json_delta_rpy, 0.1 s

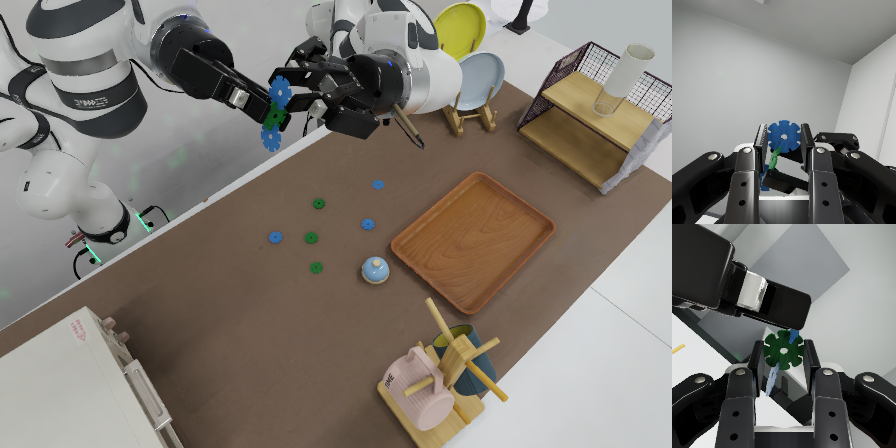R 562 -202 637, 100 5 6, -1 -68 74, 32. L 569 -176 659, 5 -89 46, -95 10 30, 32. Camera 877 -376 957, -42 36 -83, 65 76 -1

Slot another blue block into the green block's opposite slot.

{"right": {"rotation": {"roll": -1.2, "pitch": -0.1, "yaw": -0.3}, "grip": 0.00}, "left": {"position": {"x": 0.3, "y": -0.4, "z": -0.5}, "grip": 0.00}}
